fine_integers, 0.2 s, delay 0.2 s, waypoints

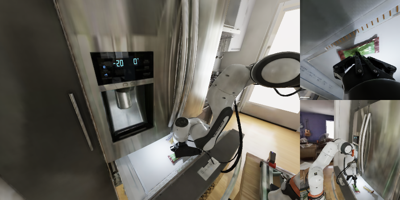R 511 53 -158, 9 -21 -97, 63 77 -11, 0. Camera 265 549 514, 67 -61 -41, -68 -73 -3
51051,5342,-15817,9869,28004,-2564,0

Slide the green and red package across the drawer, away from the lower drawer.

51137,2514,-15817,9884,28034,-2528,89
